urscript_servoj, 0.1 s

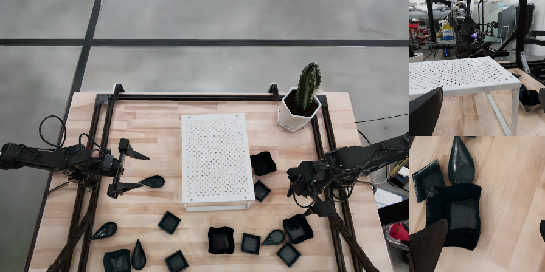R joints 13 43 21 -38 -21 3, -103 -289 79, -45 37 -81, 88 35 -33, 80. L joints -9 3 1 0 -2 2, -32 219 200, -12 -99 0, -99 12 -3, 80. Camera -305 24 1040, 43 0 -90, 1 -100 0
servoj([0.2331, 0.7516, 0.3630, -0.6695, -0.3653, 0.0469]) # right
rq_move(0) # right
servoj([-0.1504, 0.0461, 0.0119, 0.0039, -0.0294, 0.0341]) # left
rq_move(0) # left

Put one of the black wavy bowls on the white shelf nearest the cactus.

servoj([0.2264, 0.8432, 0.4009, -0.7369, -0.4393, 0.0539]) # right
